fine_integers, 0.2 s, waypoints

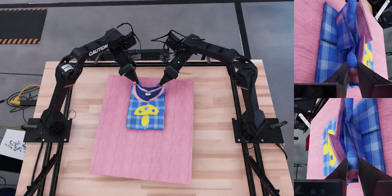R 183 -48 157, -59 62 -52, 61 -9 -79, 12. L 193 68 157, -68 -53 -51, -62 3 78, 11. Camera -286 -9 1043, 41 3 -91, 1 -100 -3
18317,-4838,15721,-17826,-11593,2216,1176,19276,6823,15669,16723,-13069,-2896,1085

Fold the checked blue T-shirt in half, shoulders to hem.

18525,-4842,15290,-17660,-11612,2296,0,19753,6810,15158,16762,-13076,-2886,0
